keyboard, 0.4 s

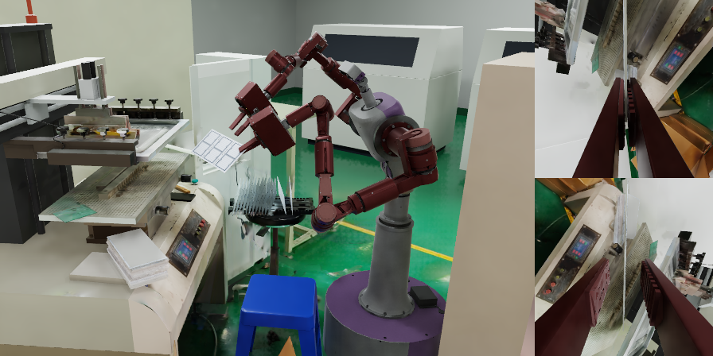R -113 411 1630, -64 63 -43, -49 -77 -41, 26. L -81 452 1517, -85 53 1, 49 77 40, 1. Camera 822, 0 34 94, 100 0 0

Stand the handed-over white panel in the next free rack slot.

R> a41 f35 s22 L> x1
